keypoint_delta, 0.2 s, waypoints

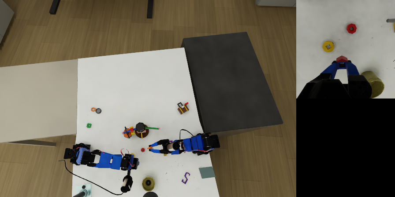R 8 800 15, -96 25 -9, -8 3 100, 9. L -70 844 -42, 17 98 -3, 97 -17 -16, 17. Camera 894, -1 94 33, 100 1 0

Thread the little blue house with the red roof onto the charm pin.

R515494503503516509504515490 L511503526494501506520498498
